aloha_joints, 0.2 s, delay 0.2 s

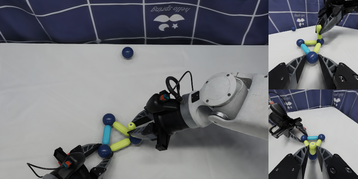R joints -4 -54 -37 -84 71 -4 29, 404 7 64, 0 77 -64, 99 -8 -10, 18. L joints 115 -93 -97 -107 21 10 -49, 358 87 18, 66 -59 -47, -66 -75 0, 34. Camera 104 6 815, 48 1 -88, 1 -100 0
[2.001, -1.617, -1.699, -1.874, 0.372, 0.169, -0.863, 0.43, -0.077, -0.938, -0.646, -1.466, 1.242, -0.070, 0.507, 0.23]

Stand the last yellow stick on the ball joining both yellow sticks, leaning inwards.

[2.001, -1.617, -1.699, -1.874, 0.372, 0.169, -0.863, 0.59, -0.077, -0.938, -0.646, -1.466, 1.242, -0.070, 0.507, 0.05]
